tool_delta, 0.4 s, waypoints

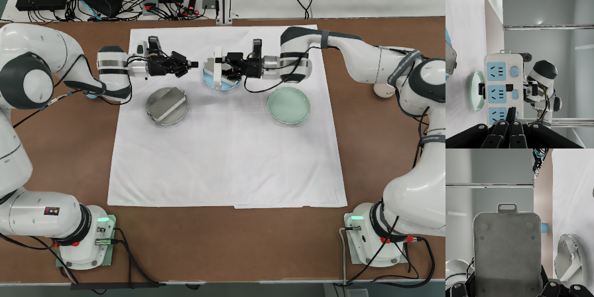R -32 848 666, -100 1 7, 1 100 1, 71. L -114 828 659, 100 1 2, 1 -100 0, 1. Camera 1033, -1 93 36, 100 1 0

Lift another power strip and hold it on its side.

R498499500498499499460 L502499500500500500499
